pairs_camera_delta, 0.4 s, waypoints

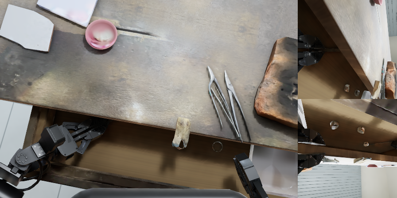R 232 155 817, -30 -85 44, -8 -44 -90, 20. L -130 70 924, 72 -35 60, 55 82 -17, 6. Camera 821, 0 -20 -98

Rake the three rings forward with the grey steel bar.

R: position x=+0 y=+1 z=+0 rotation rx=+0.0 ry=-0.1 rz=+0.1 grip=-1 | L: position x=+14 y=+25 z=-5 rotation rx=-0.3 ry=+1.6 rz=+15.6 grip=-6
